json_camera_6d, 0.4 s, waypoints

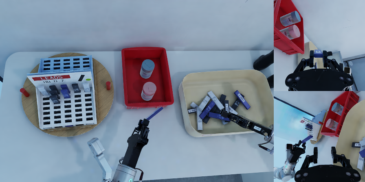R 292 77 752, -89 -39 23, 27 -5 96, 31. L 19 103 711, 34 -84 41, 45 -24 -86, 19. Camera 868, 10 -35 -93
{"right": {"position": [0.292, 0.077, 0.752], "rotation": [0.368, -0.918, -0.151, 0.273, -0.048, 0.961], "gripper": 0.031}, "left": {"position": [0.019, 0.103, 0.711], "rotation": [-0.824, -0.479, -0.301, 0.452, -0.238, -0.859], "gripper": 0.019}}

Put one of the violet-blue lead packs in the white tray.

{"right": {"position": [0.358, 0.044, 0.777], "rotation": [0.156, -0.952, -0.262, 0.491, -0.155, 0.857], "gripper": 0.031}, "left": {"position": [-0.071, 0.082, 0.694], "rotation": [-0.585, -0.690, -0.426, 0.761, -0.286, -0.583], "gripper": 0.007}}
